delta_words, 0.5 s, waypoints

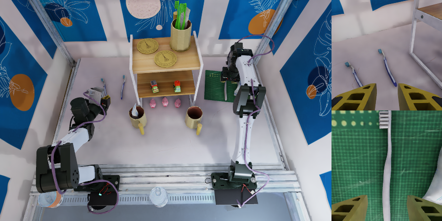R 344 888 702, 2 98 18, 99 1 -13, 40. L -304 793 534, 27 30 91, 95 8 -31, 20. Camera 960, -1 87 50, 100 1 0

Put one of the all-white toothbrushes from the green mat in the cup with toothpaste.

R right 1 down 40 away 14 tipnear 1 close 1 L right 0 tipaway 0 open 1
